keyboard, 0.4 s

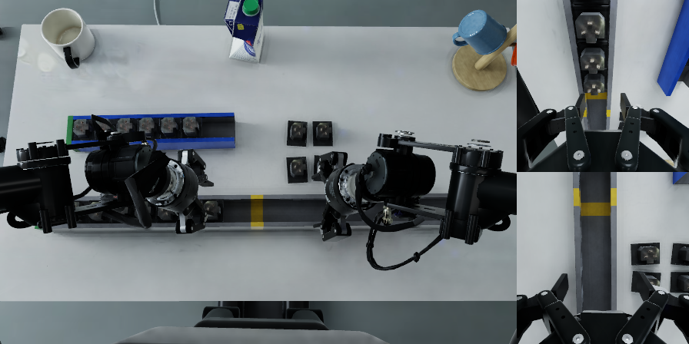R 117 812 134, -26 96 1, 0 -1 100, 87. L -85 791 136, 31 95 1, -1 -1 100, 51. Camera 904, 1 97 23, 100 -1 0

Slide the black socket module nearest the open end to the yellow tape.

R> a6 f5 s4 L> d6 f4 s5 x1
